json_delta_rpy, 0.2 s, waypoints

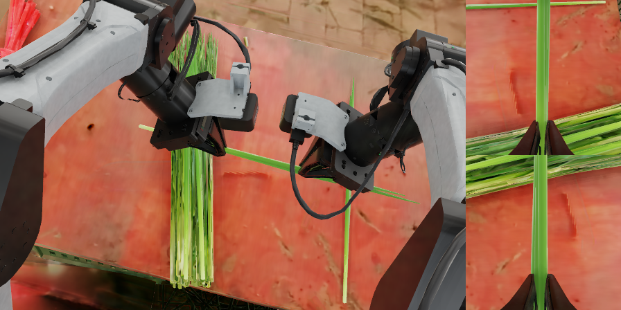R 351 -123 143, 0 46 -89, 100 0 0, 10. L 354 3 140, -2 -64 -77, -100 1 2, 7. Camera 4 -9 718, 51 -2 -86, 19 -97 13

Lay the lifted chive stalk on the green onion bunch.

{"right": {"position": {"x": -2.8, "y": -0.6, "z": -0.4}, "rotation": {"roll": 0.0, "pitch": 0.7, "yaw": -0.1}, "grip": 0.08}, "left": {"rotation": {"roll": 0.0, "pitch": -0.2, "yaw": 0.0}, "grip": 0.05}}
